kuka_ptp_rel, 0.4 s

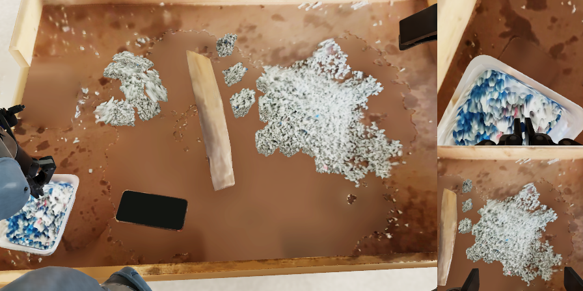R joints -71 -54 -112 -77 81 15, 380 -307 433, 49 0 -87, 1 -100 1, 88. L joints -54 -79 -140 -51 90 10, 337 333 80, -1 0 -100, 43 -90 0, 8. Camera 67 6 767, 46 -6 -89, -7 -100 3

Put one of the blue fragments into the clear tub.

L: PTP_REL {A1 -0.19, A2 -1.58, A3 -0.62, A4 2.22, A5 0.00, A6 -0.20}
L: GRIP(0.2)
